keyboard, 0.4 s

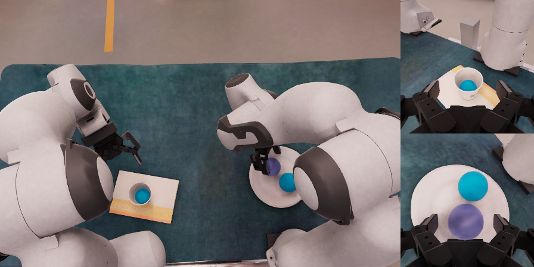R 228 1089 263, 40 77 -50, -51 -26 -82, 83. L -218 995 214, 45 57 -69, -84 -1 -55, 85. Camera 1151, 0 95 31, 100 0 0

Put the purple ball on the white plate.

R> a7 r61 w8 z2 L> x1
